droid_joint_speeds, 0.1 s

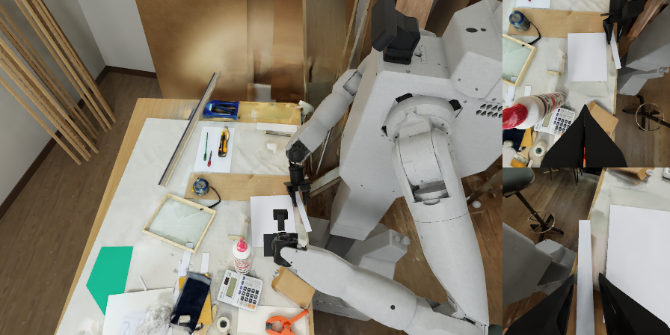R joints -13 -38 65 109 9 -19 54, 238 65 17, -28 63 -72, 92 40 0, 39. L joints -38 45 25 -131 -11 27 82, 297 332 209, 12 -47 -88, -97 -24 -1, 0. Camera 293 750 1195, 12 -57 -82, -98 -22 0

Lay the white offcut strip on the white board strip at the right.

[0.01, 0.00, 0.01, -0.03, 0.01, 0.02, -0.02, 0.57, 0.00, 0.00, 0.00, 0.00, 0.00, 0.00, 0.00, 1.00]
